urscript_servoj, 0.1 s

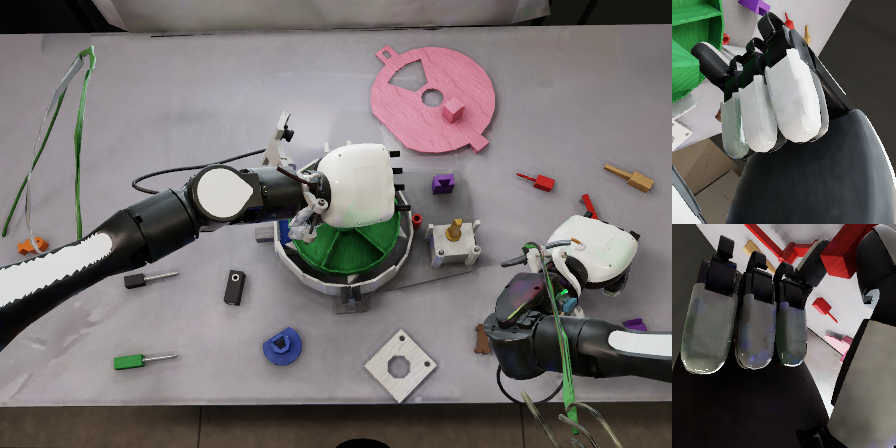R joints -45 -68 49 101 91 -125, 362 -298 22, 22 1 -98, -67 73 -14, 17, tips 33 90 71, 37 50 76, 25 72 2, 41 69 -11, 56 66 -23. L joints 19 -72 65 115 -20 -16, 440 14 109, -14 -3 -99, 22 -98 0, 27, tips 29 -100 73, 31 -51 80, 11 -76 7, 25 -76 -5, 41 -76 -18. Camera 149 -4 856, 33 4 -94, 1 -100 -3
servoj([-0.7929, -1.1803, 0.8632, 1.7651, 1.5923, -2.1886]) # right
rq_move(209) # right
set_thumb([0.033, 0.090, 0.071]) # right
set_index([0.037, 0.050, 0.076]) # right
set_middle([0.025, 0.072, 0.002]) # right
set_ring([0.041, 0.069, -0.011]) # right
set_little([0.056, 0.066, -0.023]) # right
servoj([0.3359, -1.2635, 1.1362, 2.0124, -0.3437, -0.2796]) # left
rq_move(183) # left
set_thumb([0.029, -0.100, 0.073]) # left
set_index([0.031, -0.051, 0.080]) # left
set_middle([0.011, -0.076, 0.007]) # left
set_ring([0.025, -0.076, -0.005]) # left
set_little([0.041, -0.076, -0.018]) # left

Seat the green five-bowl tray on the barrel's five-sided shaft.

servoj([-0.7532, -1.1347, 0.8185, 1.7775, 1.5950, -2.2265]) # right
rq_move(255) # right
servoj([0.3022, -1.2702, 1.1717, 2.0521, -0.3873, -0.3262]) # left
rq_move(163) # left
set_index([0.031, -0.051, 0.079]) # left
